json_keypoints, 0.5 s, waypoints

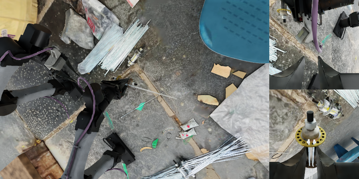R 355 13 110, 40 28 -87, 65 59 49, 16. L 245 156 238, 11 -86 -49, -68 -43 60, 25. Camera 654 -82 758, -41 6 -91, 69 -64 -35
{"right": {"points": [306.9, -20.3, 214.4, 343.6, 2.6, 101.0, 367.1, 23.9, 118.7]}, "left": {"points": [231.7, 260.0, 297.5, 230.0, 146.7, 251.9, 260.6, 166.2, 224.8]}}

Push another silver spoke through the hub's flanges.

{"right": {"points": [377.8, -19.3, 194.5, 381.0, -9.8, 74.5, 394.6, 4.5, 77.6]}, "left": {"points": [231.7, 260.0, 298.6, 229.2, 146.3, 254.0, 260.6, 166.1, 226.0]}}
